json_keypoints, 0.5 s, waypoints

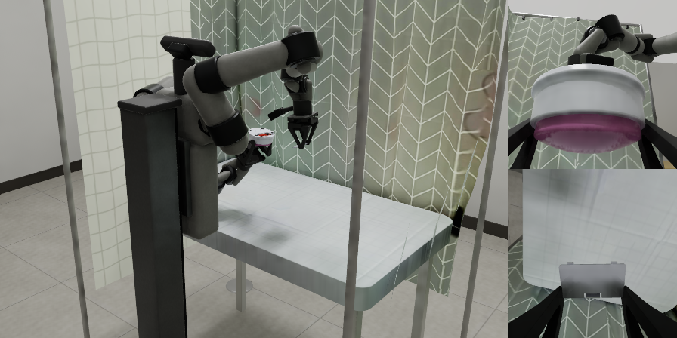R 326 -162 296, -2 -10 -99, 97 25 -5, 49. L 319 2 272, -4 -64 77, -100 8 1, 79. Camera -1063 -1126 824, 72 60 -34, 64 -77 0
{"right": {"points": [328.3, -149.7, 415.0, 292.4, -170.7, 297.3, 359.0, -153.3, 294.0]}, "left": {"points": [323.4, 79.0, 180.3, 269.3, 5.9, 272.8, 367.8, -2.1, 271.3]}}

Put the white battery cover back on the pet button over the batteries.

{"right": {"points": [319.1, -73.5, 464.8, 281.0, -90.3, 347.7, 345.1, -87.4, 344.1]}, "left": {"points": [322.7, 79.2, 180.7, 275.1, 5.2, 273.2, 361.7, -1.6, 271.5]}}
